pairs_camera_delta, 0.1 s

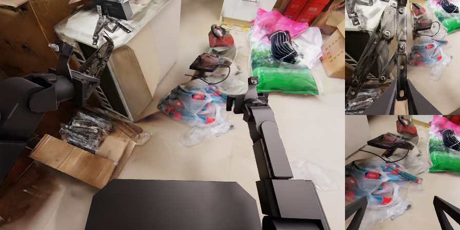R 286 -75 635, 8 -46 89, 99 -4 -11, 99. L -229 -98 448, 32 -36 87, 91 37 -18, 15. Base. Camera 888, 2 -50 -86

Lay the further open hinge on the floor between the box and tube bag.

L: position x=+10 y=+5 z=+3 rotation rx=+0.8 ry=+0.5 rz=+1.6 grip=-15 | base forward=+0 left=+0 turn_left=+0.0
